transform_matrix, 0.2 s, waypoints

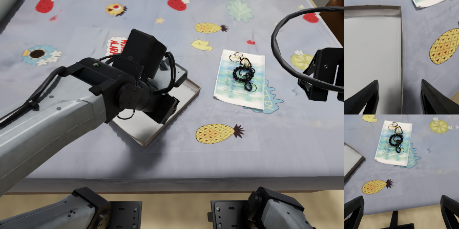R 190 -252 339, 61 -12 -79, -12 -99 5, 98. L 263 32 158, 41 -35 -84, -65 -76 0, 54. Camera -1 20 559, 50 -1 -87, -1 -100 1
right matrix: 0.785 -0.124 0.607 0.190 -0.064 -0.991 -0.119 -0.252 0.616 0.054 -0.786 0.339; gripper: 0.098
left matrix: 0.640 -0.649 0.410 0.263 -0.548 -0.760 -0.349 0.032 0.538 -0.001 -0.843 0.158; gripper: 0.054

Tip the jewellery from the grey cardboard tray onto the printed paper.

right matrix: 0.788 -0.111 0.605 0.190 -0.057 -0.992 -0.108 -0.252 0.612 0.051 -0.789 0.339
left matrix: 0.691 -0.652 0.313 0.239 -0.588 -0.759 -0.280 0.050 0.420 0.009 -0.907 0.152
